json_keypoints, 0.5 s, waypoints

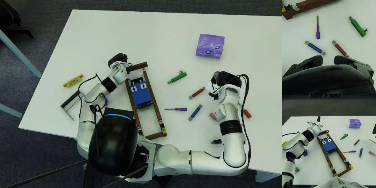R 313 -256 148, 3 50 -87, 100 5 7, 20, tips -28 72 128, -28 100 122, -56 44 53. L 439 123 49, 25 -48 -84, 91 41 3, 9, tips 21 75 120, 26 95 121, 53 40 49. Camera -98 -164 902, 42 21 -88, 20 -97 -14
{"right": {"points": [309.6, -315.8, 252.2, 293.3, -257.3, 146.8, 333.6, -255.1, 149.5], "thumb": [-28.1, 72.3, 127.5], "index": [-27.8, 100.1, 122.3], "middle": [-56.1, 43.9, 53.2]}, "left": {"points": [409.6, 181.5, 150.0, 452.6, 129.3, 49.8, 425.9, 117.4, 48.8], "thumb": [20.7, 74.8, 119.9], "index": [26.0, 95.4, 121.5], "middle": [52.7, 40.3, 48.7]}}

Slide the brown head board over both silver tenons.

{"right": {"points": [313.7, -323.8, 256.2, 289.7, -289.4, 141.2, 337.6, -290.4, 140.9], "thumb": [-28.1, 72.5, 127.5], "index": [-27.6, 99.7, 122.2]}, "left": {"points": [407.6, 185.5, 144.2, 443.1, 136.5, 40.0, 425.2, 127.6, 40.1], "index": [26.0, 95.6, 121.5]}}
